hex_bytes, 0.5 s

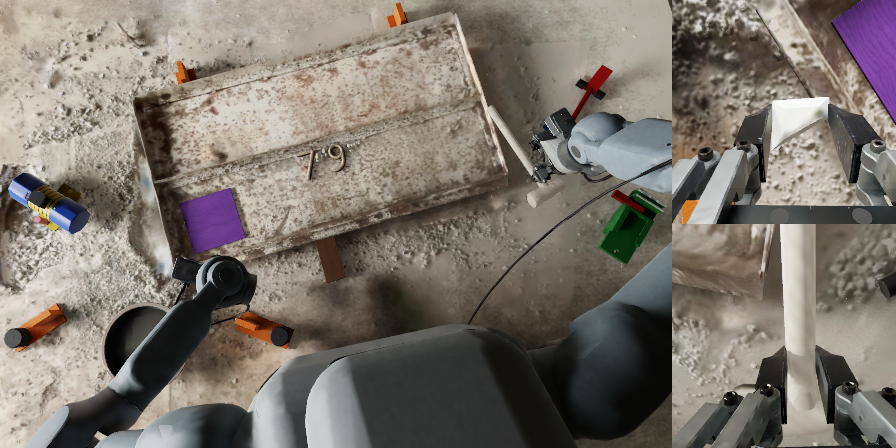R 485 1216 314, 0 100 0, 87 0 50, 19. L -292 1232 83, -29 95 11, 27 -3 96, 36. Camera 1331, 0 99 16, 100 0 0

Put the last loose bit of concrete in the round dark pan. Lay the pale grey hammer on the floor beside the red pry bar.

6FA945AA381B7E295AFFF9FE50689A878811694FFF
